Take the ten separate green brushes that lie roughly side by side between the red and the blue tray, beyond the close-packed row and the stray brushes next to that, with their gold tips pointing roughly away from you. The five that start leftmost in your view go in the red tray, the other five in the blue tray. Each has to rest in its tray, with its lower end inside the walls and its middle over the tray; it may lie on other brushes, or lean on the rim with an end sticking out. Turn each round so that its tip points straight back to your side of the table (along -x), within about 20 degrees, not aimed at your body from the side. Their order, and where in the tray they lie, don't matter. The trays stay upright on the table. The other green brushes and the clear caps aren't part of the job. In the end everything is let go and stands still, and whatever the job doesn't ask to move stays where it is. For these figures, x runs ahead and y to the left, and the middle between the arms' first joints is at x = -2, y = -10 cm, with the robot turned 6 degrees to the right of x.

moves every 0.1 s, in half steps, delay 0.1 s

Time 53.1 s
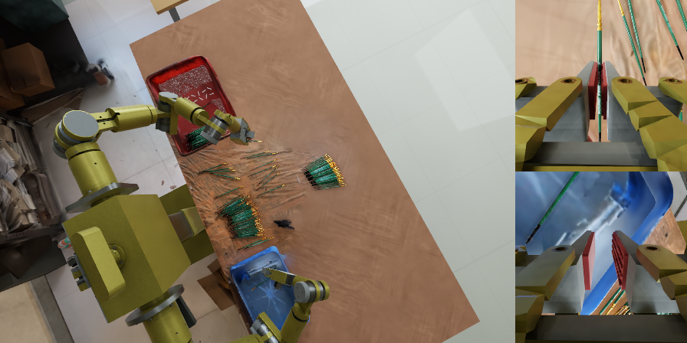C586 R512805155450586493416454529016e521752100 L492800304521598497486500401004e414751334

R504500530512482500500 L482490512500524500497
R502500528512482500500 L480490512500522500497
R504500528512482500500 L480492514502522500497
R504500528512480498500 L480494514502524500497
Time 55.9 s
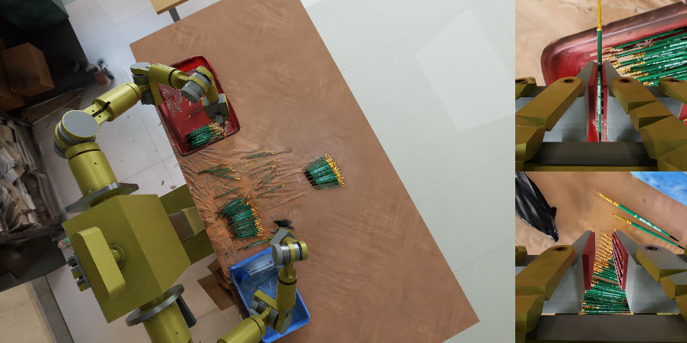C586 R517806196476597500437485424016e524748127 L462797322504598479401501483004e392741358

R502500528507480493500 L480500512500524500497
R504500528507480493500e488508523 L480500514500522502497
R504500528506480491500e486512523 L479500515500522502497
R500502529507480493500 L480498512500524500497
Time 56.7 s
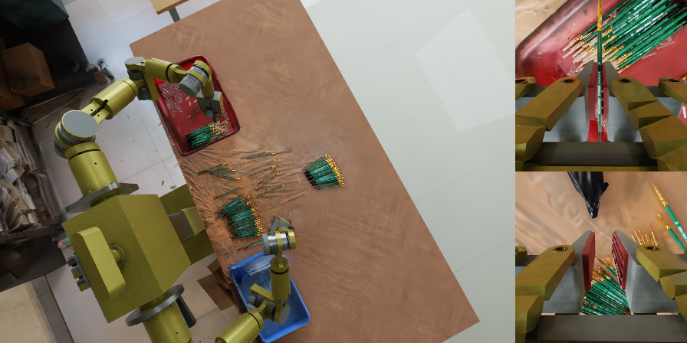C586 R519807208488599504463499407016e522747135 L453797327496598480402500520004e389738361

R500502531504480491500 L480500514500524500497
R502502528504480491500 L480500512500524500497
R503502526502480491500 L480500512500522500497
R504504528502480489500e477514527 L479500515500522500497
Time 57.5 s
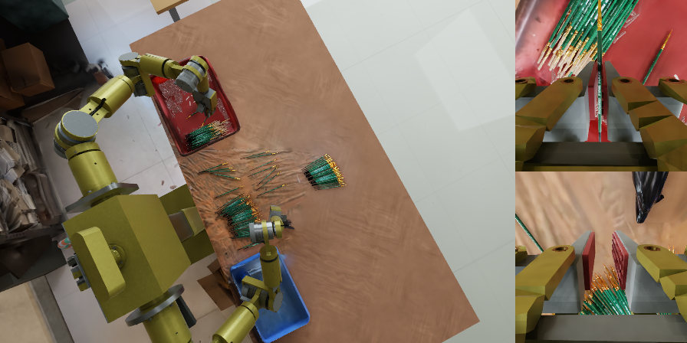C586 R520808221502600507493507401016e515750146 L445796333490598482415501553004e384735364

R503504526500484492500e479508525 L478500513500518500497
R503504526500484492500e475514526 L480500514500518500497
R497506527501486494500 L480500514500518500497
R502504528501486494500 L478500513500518500497
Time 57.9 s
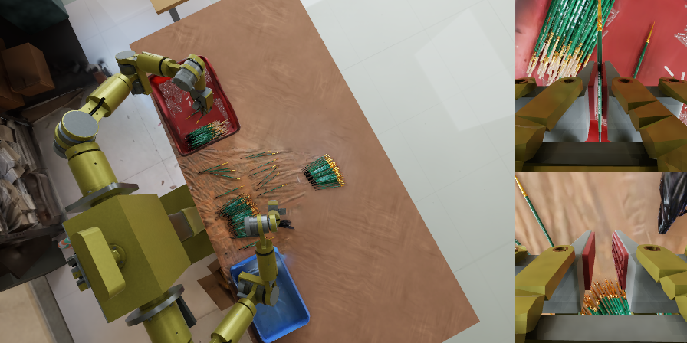C586 R521809226506599508503508400016e513750150 L441796336488598484422501563004e382734365

R503506526500486492500 L478500513502516500497
R504504528498486492500e481504524 L478502513502516500497
R501504526498484492500e477506527 L478502513500518500497
R498506529500486492500 L478502513500518502497
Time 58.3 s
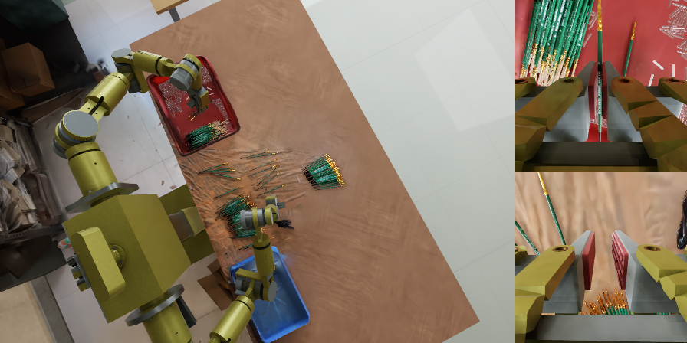C586 R522810232512599509517507402016e510749154 L435796338486598486433501574004e379733367

R503506526498486492500 L480502512500518502497
R503504526498484492500 L484508511500512500497
R504504528498486492500e480500522 L484514510500508500497e479490508
R503504526498486492500e475504526 L484514510500508500497e479490508
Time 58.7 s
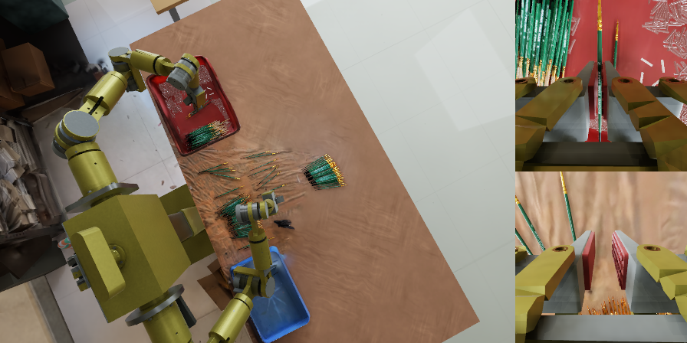C586 R523811237517598509526505404016e509749157 L432798341484598488440500580004e376732367

R499504525499488494500 L486512509500506500497
R499504516499492494500 L489510506
R501504514499494496500 L493512504
R501506514498494498500 L495516503
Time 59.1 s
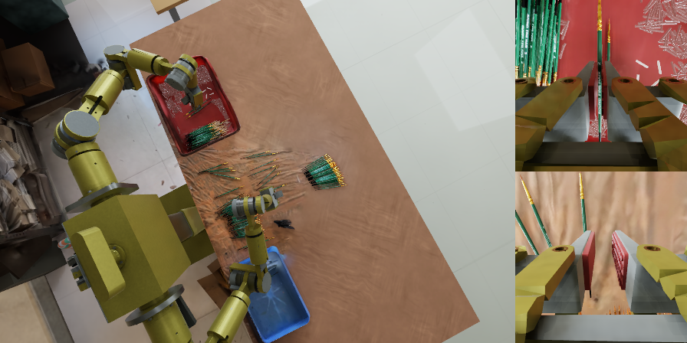C586 R523812241520597510534502406016e505749161 L429800342483598488442500582004e373731368

R503506514e481504516 L496516503
R501506514500496498500e478510513 L496516501
R497508513 L496514501
R500506510500498498500 L496512501
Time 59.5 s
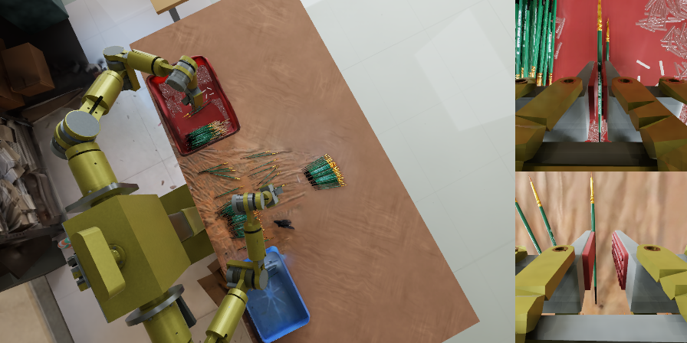C586 R524813244521597509537501407016e503749164 L429803342483598488442500582004e372732368

R502504508 L498508500
R499506506 L498508500e497490505
R501506504 L498508500e497490505
R500506502 L498508502
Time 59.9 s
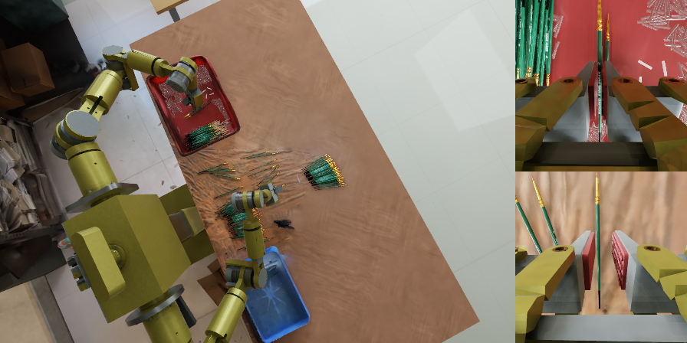C586 R524815246522597509537501407016e502749165 L429805342484598488442500582004e371732368

R500506502e488508502 L500508502
R500506502e487508505 L500508500
R496508503 L500506500
R498504502 L498504500
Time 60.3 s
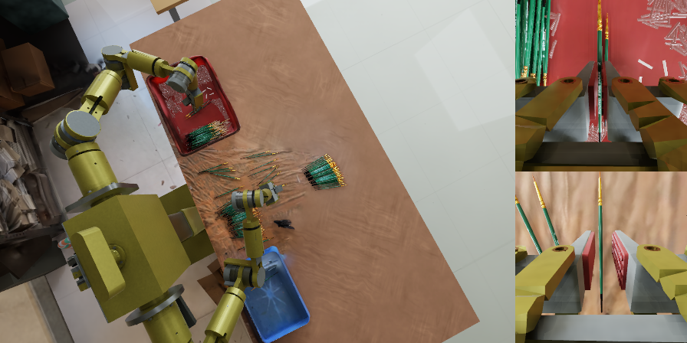C586 R524816247522597510537501407016e500749165 L429806343484598488442500582004e371732369

R500504500 L500504500
R500504500 L500504500
R500506500 L500504500e501490504
R500506500 L500506500e499488504
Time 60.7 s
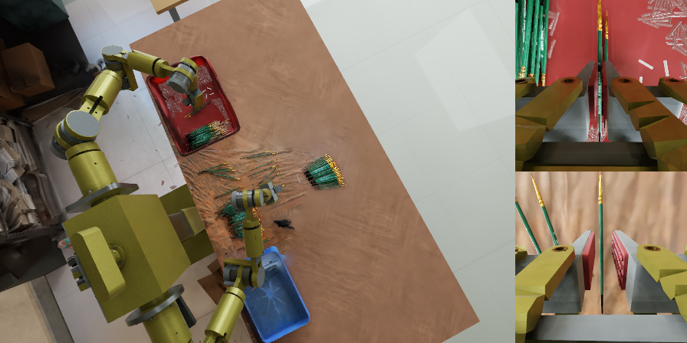C586 R524816247522597510537501407016e500750165 L429807343484598488442500582004e370732369

R500506500 L498504502
R500504500 L498504500
R500504500 L500506500
R500506500 L500506500
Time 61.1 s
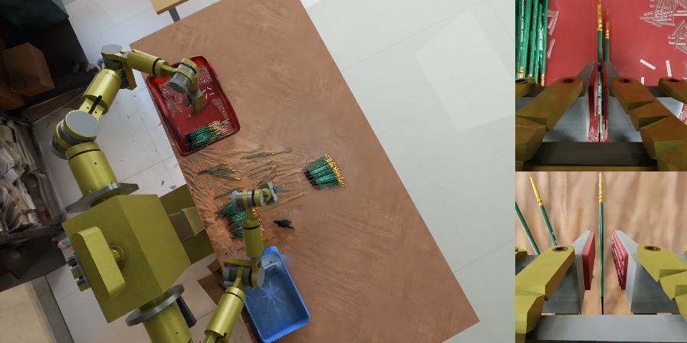C586 R524817247522597510537501407016e500750165 L429808343484598488442500582004e370731369

R500506500 L500504500
R500504500 L500504500
hold
hold
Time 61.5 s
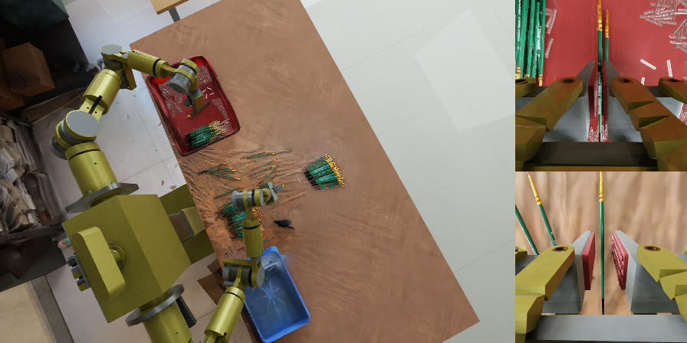C586 R524818247522597510537501407016e500750165 L429809343484598488442500582004e370731369

Le501490504
Le501490504
hold
hold
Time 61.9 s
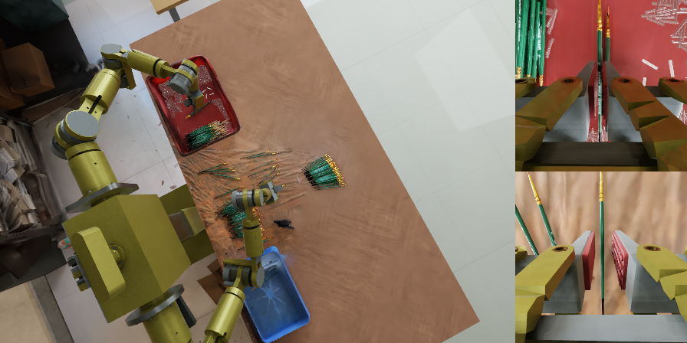C586 R524818247522597510537501407016e500750165 L429810343484598488443500582004e370731369

hold
R500506500 L500510500
R500512500 L500518500
R500510500 L498522498
R500506498 L498522498
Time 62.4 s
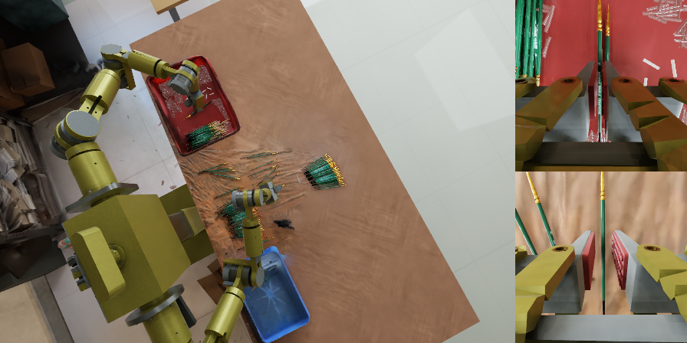C586 R523820247522597510538501407016e499751165 L429812343484598488443500582004e370731369

R502504498 L498522500
R500504500 L500522500
R500504500500500500493 L500518500
R500504500500500500493 L498512498
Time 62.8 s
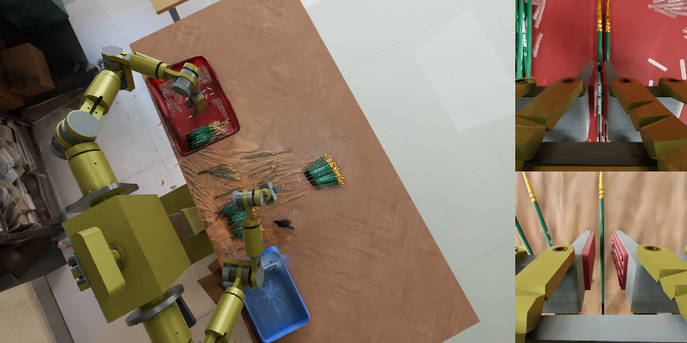C586 R524821247522597510538501407016e499751165 L429816343484598489442500582004e369733368

R500502500500500500491e490506502 L498506500500502500514
R500502500e490506502 L500502500500502500514
R498502500500500500493 L500496500500500500513
R500500500500500500495 L500490500500500500505
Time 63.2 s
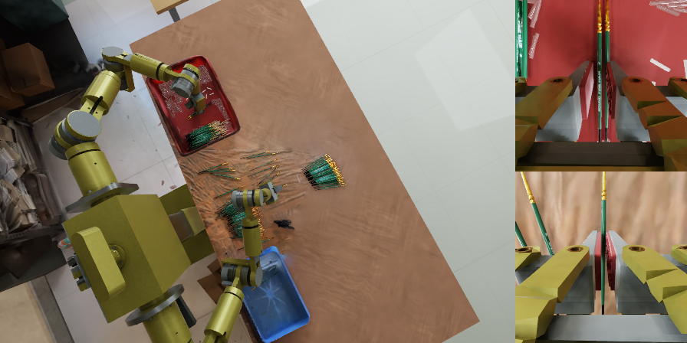C586 R524821247523597510538500407004e498752165 L428817343484598489443500582014e369734368

R496504499 L500482500
R498500498 L500476500
L502484500
R500494500 L502482502
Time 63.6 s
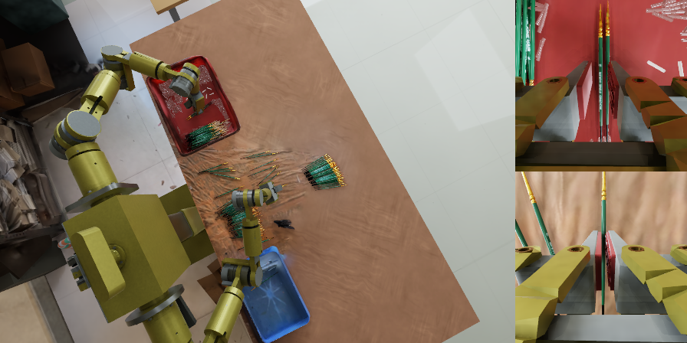C586 R524821247522597510538501408004e498752165 L428814342483598488444500583015e370732369

R500488500 L500476500
R500480500 L500472500
R500472500 L500472502e504476507
R500470502 L502472502e504474507
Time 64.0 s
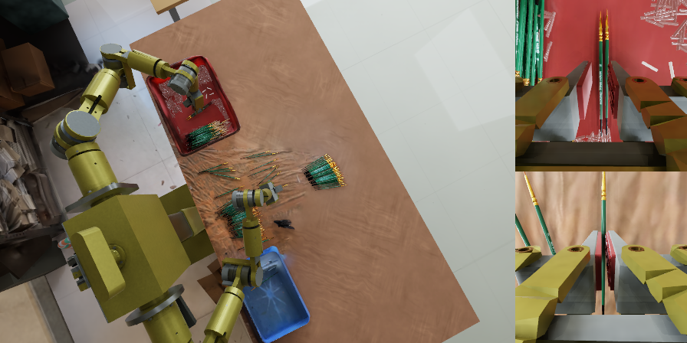C586 R524817246522597509538500407004e499751165 L428808343484598488443500582015e370730370

R500472502 L500470502
R500472502 L500470500
R500472502 L502472500
R500482500 L502484500
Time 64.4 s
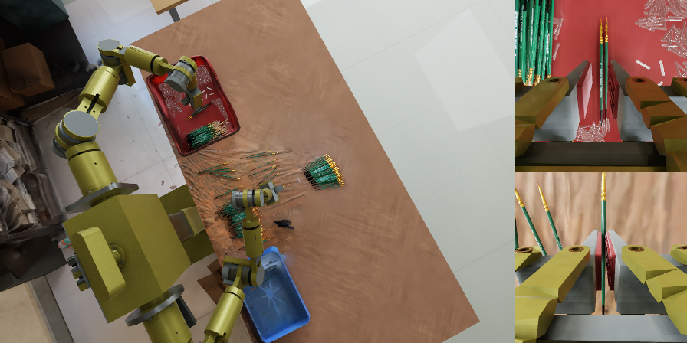C586 R524812247522597509538500407004e499749166 L428803343483598488443500582015e371726371

R500494500 L502496500
hold
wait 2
R498494490500502502496 L509496496500496500500
R498490480500504502496 L520492490500494500500
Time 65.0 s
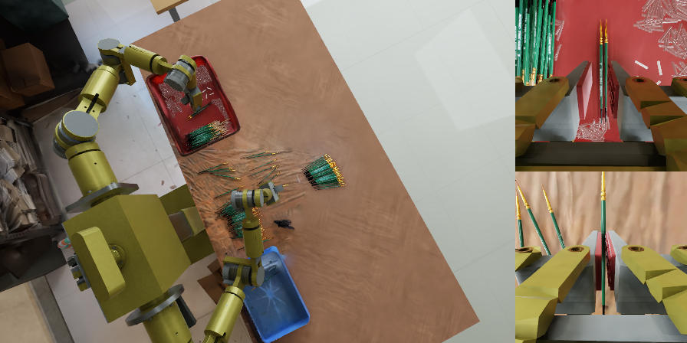C586 R524810247522597510538501407004e500749166 L429802342483598488443500582015e372726371

R498490478502506502496 L526492487500494500500
R498488478503504504496 L526492487
R497488476501504504496 L524492487500496500500
R497490476501510506496 L524492487500488500500
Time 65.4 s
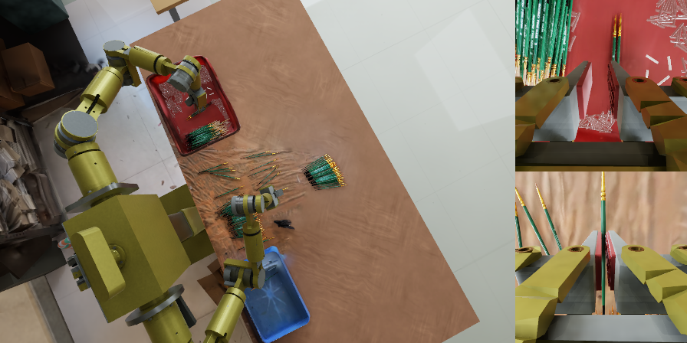C586 R523808242520597510535503406004e501751164 L434800340484598488440500580015e376727370

R496490478504514509496e518502480 L524492487500484500500
R498488478504514509496e522500477 L526494487500484500500
R501486475504514507496 L526494487500484500500
R498488478504516509496 L524496487500484500500
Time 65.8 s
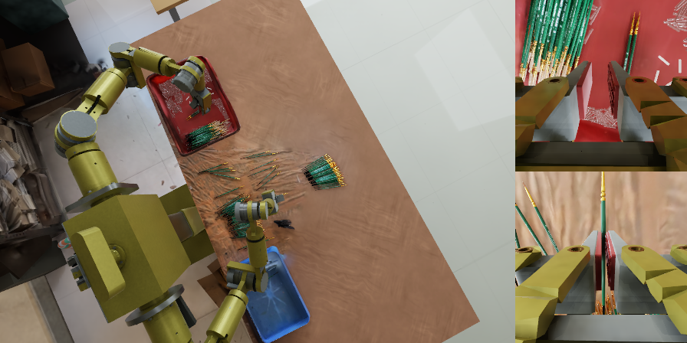C586 R522805237515598511524507403004e504752160 L440798337486598486429500571015e381727368

R496490478504516511496 L524498487500484500500
R495488476504514511496e520500478 L525498485500482498500
R497490476504514509496e524496477 L525498485500482498500
R501490475502514508496 L524498487500484500500
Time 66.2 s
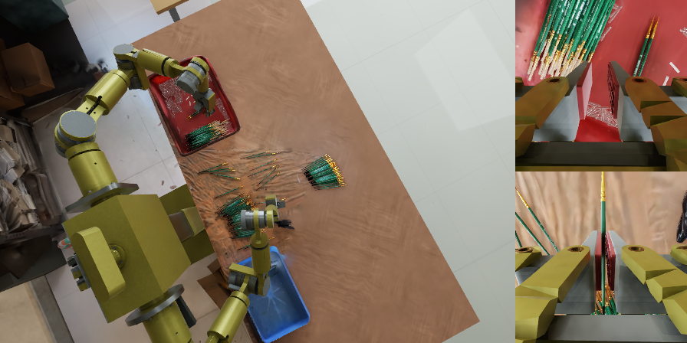C586 R521803232509599513513511401004e505753157 L443798334487598484422500562015e384728367

R497490476502514510496 L524498487500484500500
R497490476502516510496 L526500487500484500500
R497492476502516510496e520496478 L526500487500484500500
R495492476502514510496e525494474 L526500487500484500500
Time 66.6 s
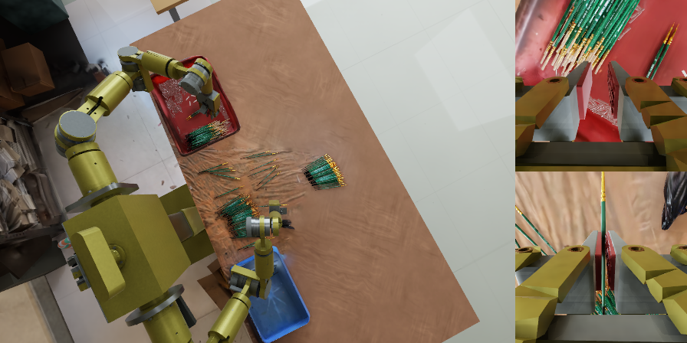C586 R520801227503599513501513401004e507754153 L449798332490598483414500552015e388729365

R501492473500514508496 L524500487500484500500
R499494476500516510496 L526500487500482500500
R497494476502516510496 L526500487500484500500
R497496474500516510496e515502474 L524500487500484500500
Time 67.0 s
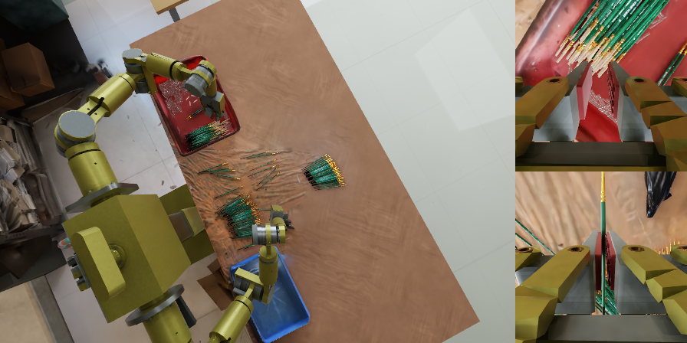C586 R520799221497599514487514402004e510754149 L455798329492598481408500539015e391730364

R497498474500516510496e517498474 L524500487500482500500
R500496471500516508496 L526500487500484500500
R497498474500514508496 L526500487500484500500
R497498474498514509496 L525500485500484500500
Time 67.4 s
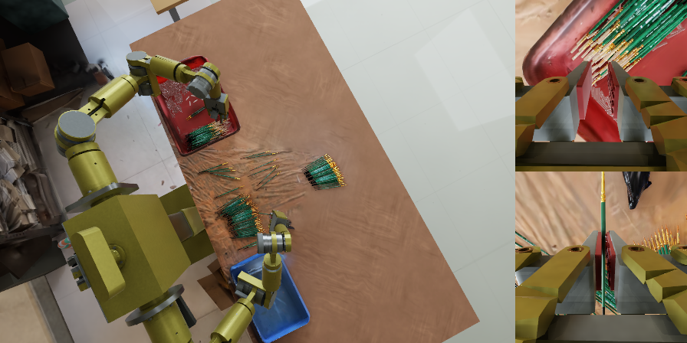C586 R519798216491599515475512404004e511755144 L460798326495598480403500526015e395731362

R497498474498516509496 L523500485500484500500
R495498475500516510496e506506478 L526500487500482498500
R495500475500516510496e507504476 L526500487500482498500
R499500474498516509496 L524500487500484500500
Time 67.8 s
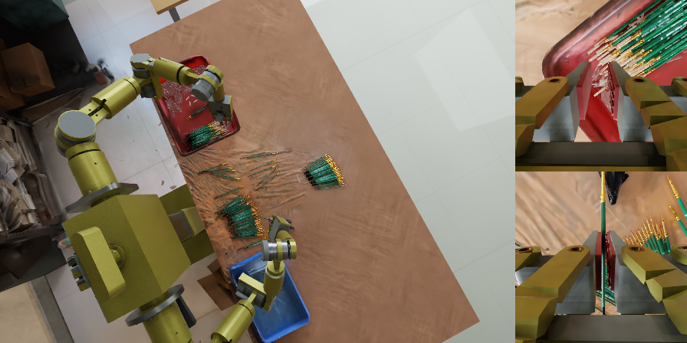C586 R518798211487598515464509407004e511757141 L465798323498598480401501515015e397731360

R497498474498516509496 L524500487500484500500
R497498474498516509496 L526500487500484500500e517512484
R497498474498516509496 L524500487500484500500e517512484
R497498474497516507496 L525500485498484500500
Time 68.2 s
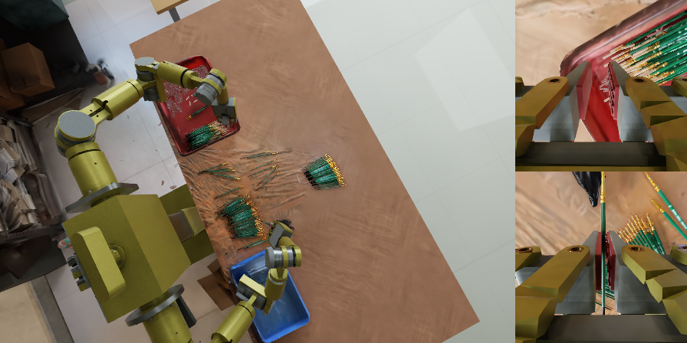C586 R517797206482597515453505412004e511759138 L470798320500598480400500502015e401733358

R497498474495516507496 L525500485498484500500
R497500474496516509496 L526500487500482500500
R495500476498514509496 L524500487500484500500
R495498475497514507496 L524498487500484500500
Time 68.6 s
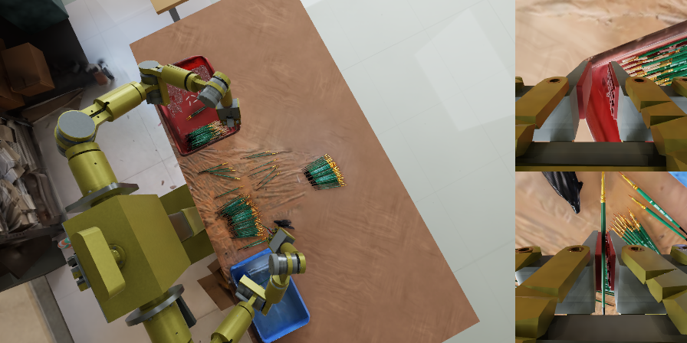C586 R517797200478596515442499418004e510761137 L475798318502598479401500489015e404734355

R497498474495516507496 L526500487500482500500
R497498474496518509496 L526500487500484500500
R497498476495516507496 L523500485500484500500
R497498476495518507496 L523500485500480500500
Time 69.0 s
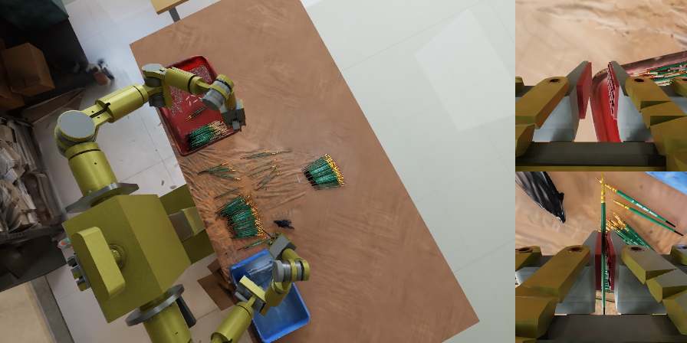C586 R516797195474596515433493426004e509762135 L480798315505598479403500476015e407734353

R497498474494520509496e501506484 L526500487500478500500
R495498475494520509496e502504481 L526500487500478500500
R496500472494522509496 L524502487500478500500
R497500474494522509496 L524502487500478500500
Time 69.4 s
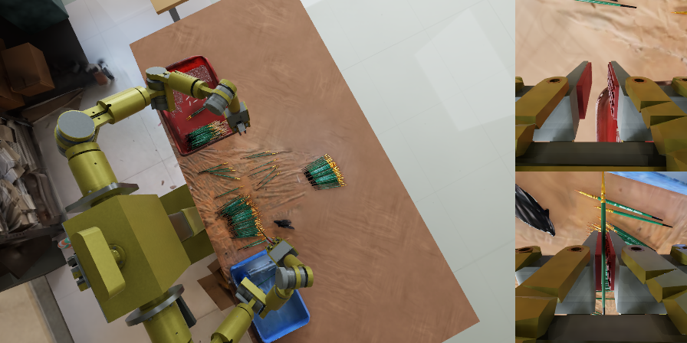C586 R515796189470594515423485437004e508763132 L486798312508598481408500460015e410735350

R497498474491520508496 L524502487500480500500e514516479
R497498474491520508496 L523504485502480500500e514516477
R497500476491522508496e509500474 L525506483500476500500
R495500476491520508496e512498469 L524506487500478500500
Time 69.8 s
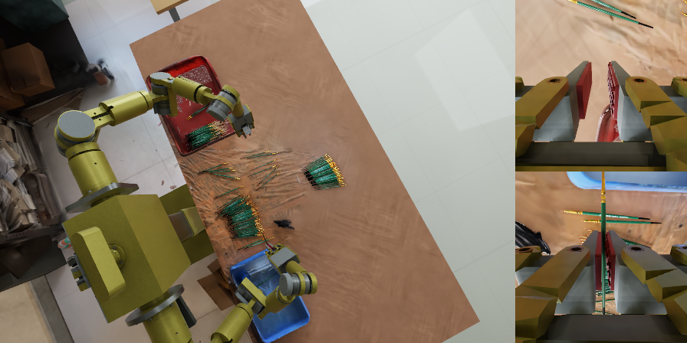C586 R514796183466593514415475454004e507765130 L492798309512598483418500443015e414738345

R498500470491518508496 L524508487500478500500
R498500472491520508496 L523508485500478500500
R497500474489522508496 L523508485500480500500
R495500476489520508496e512496469 L522510487500478500500
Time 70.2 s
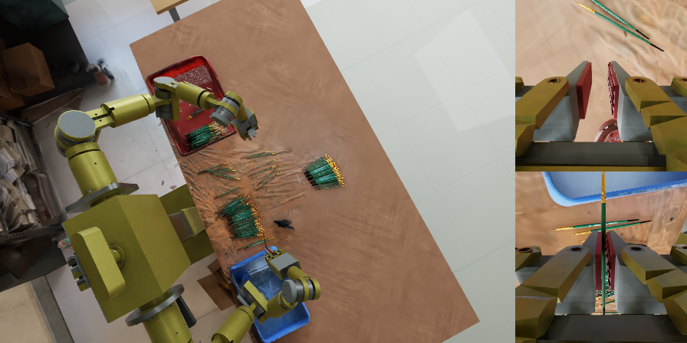C586 R513796178463592513411469467004e508765127 L496800307514598485427500431015e416739342

R497502476489520508496e516494460 L522510487500476500500
R500504469487520507496 L522510487500478500500
R498502472489520506496 L524510487500480498500e512516471
R497502474489518506496e508496470 L523510485500478500500e512518469
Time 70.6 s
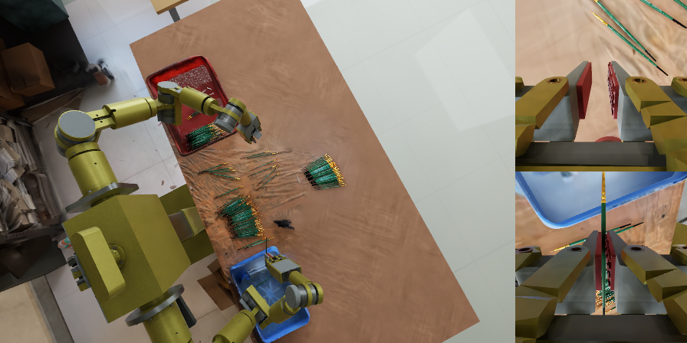C586 R513796172459591511409461484004e510765121 L501802305517598488440500420015e419740338

R495502475487518507496e515492462 L521510483500478500500
R498504470487520505496 L522510487500478500500
R498504472487520505496 L522512487500478500500
R497504476487518507496e510492469 L523510485500478500500
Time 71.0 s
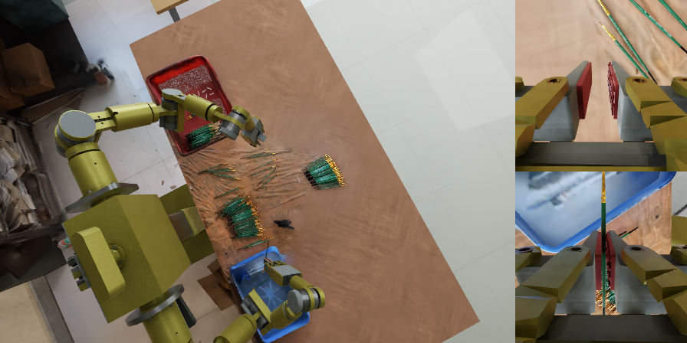C586 R512797166456590509410456504004e511764115 L507804302519598491458500409015e422743332

R497504476487518505496e514488460 L521510485500478500500
R498504470484518503496 L522510487500478500500
R496504472485518505496 L522510487500478500500
R497506474486518503496e508492468 L524510487500478500500
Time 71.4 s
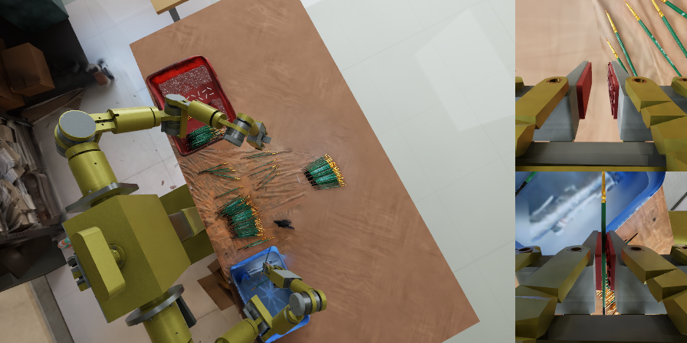C586 R511797161454589506414454521004e512763110 L511806300520598495474500403015e425743326

R497506474486518503496e512488459 L524510487500478500500
R498506470484518503496 L523510485500478500500
R496506472484518501496 L523508485500478500500
R497506474484518499496 L521510485500478500500
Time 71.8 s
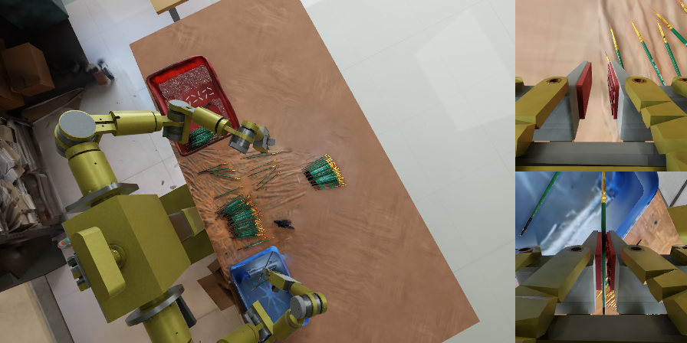C586 R510799155453588502419455538004e513762104 L516809297521598498491500400015e428743320

R497506474484518501496e509486465 L522510487500480500500
R497506476484522501496e512480461 L522508487500476500500
R498506472479522498496 L520508488500472500500
R498504482485516499496 L514506491500480500500
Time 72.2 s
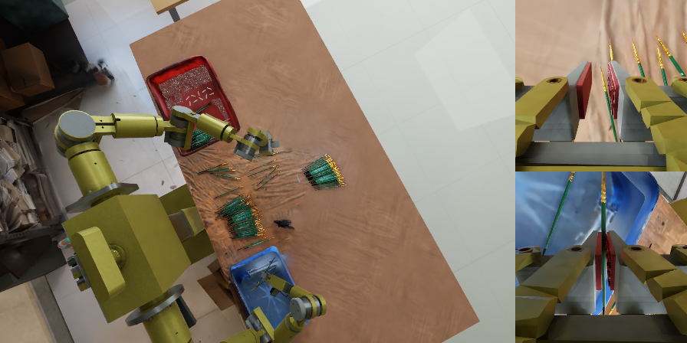C586 R510800150453588499426461554004e514760099 L520811295521598501508500400015e431742315

R498502488492510500496 L511506494500492500500
R497502484492510500496e507486474 L511508494500494500500
R499504484492510500496e510482467 L511510494
R500504482492508500496 L511508494500496500500e508486498
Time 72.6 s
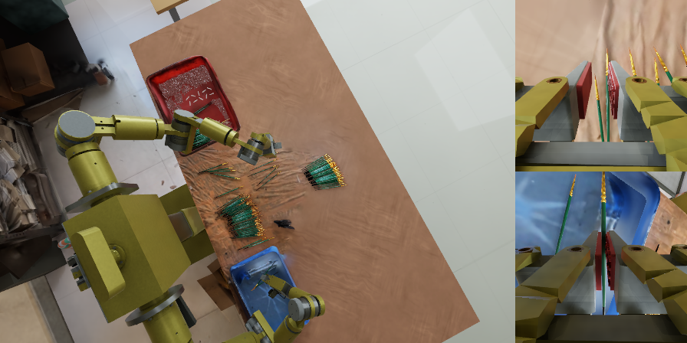C586 R509801147453588496431465563004e515759097 L522813293520598503515500401015e433740311

R499504486494508499496 L511506494e508486500
R498502488494508499496 L510506498502498500500
R498502490496506499496 L506506499
R500502492494506499496e505488483 L504506497
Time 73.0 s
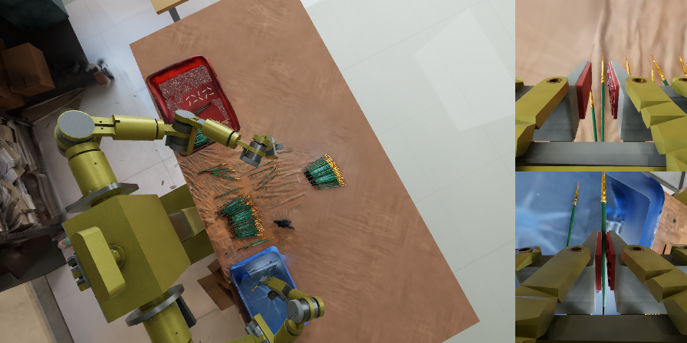C586 R509801145453588495434469569004e515758094 L524814292520598504518500402015e434738310

R500502490492510500496e509486484 L504506497
R500502490491510498496 L504506497
R498502492493508497496 L502506500
R498502492494508499496 L502506500
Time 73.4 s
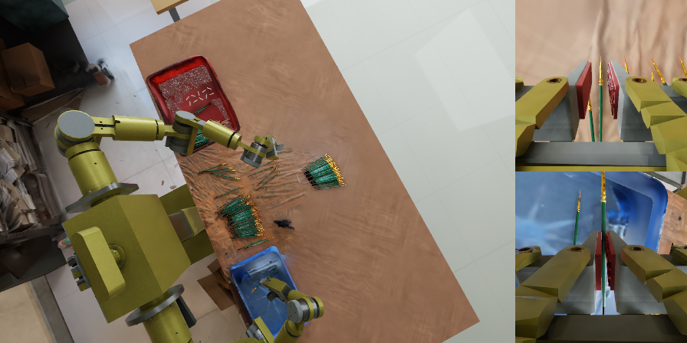C586 R508802143453588493439474575004e515757091 L525816292520598504518500402015e435738309

R499502494494508499496 L502506500
R499500496496504499496 L502504500
R499500496e506490489 L502504500
R499502496498502500496e505490487 L500506500
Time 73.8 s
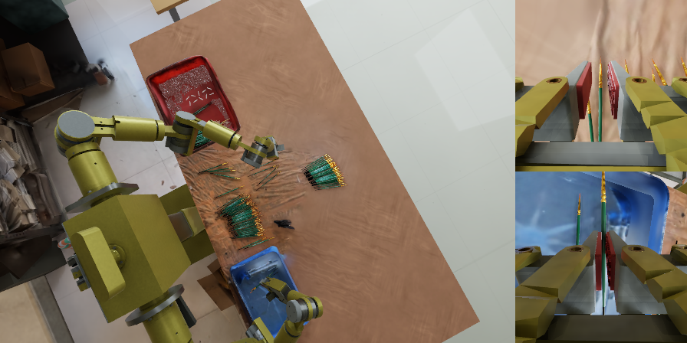C586 R508802141453588492442476578004e515756091 L526817292520598504518500402015e435738309

R500502492 L500504500
R501500494498504500496 L500504500
R501500496 L500506500
R499502496498502498496 L500506500
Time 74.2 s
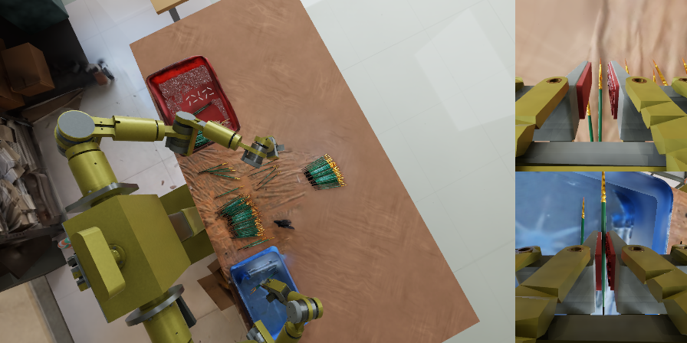C586 R508802140453588492443478579004e516755089 L526817292521598504518500402015e435738309

R499502494 L500504500
R499502494498502500496 L500504500
R499500496 L500504500
R499500496498504500496 L500506500
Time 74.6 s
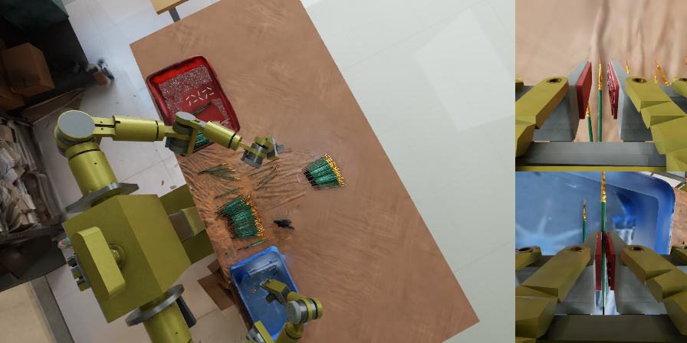C586 R508802140453588491444479580004e516755088 L526818292521598504518500402015e435738309

hold
hold
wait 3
R500510500 L500504500500498500495
R500520500 L502508498500498500495
